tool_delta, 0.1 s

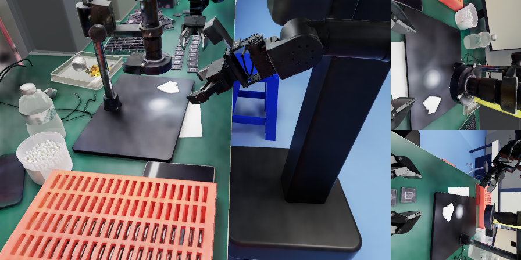R -10 465 992, -7 50 -86, -100 0 8, 64. L -16 431 658, -80 57 18, 22 0 98, 107. Camera 545, 0 66 75, 100 1 0

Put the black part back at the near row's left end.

done
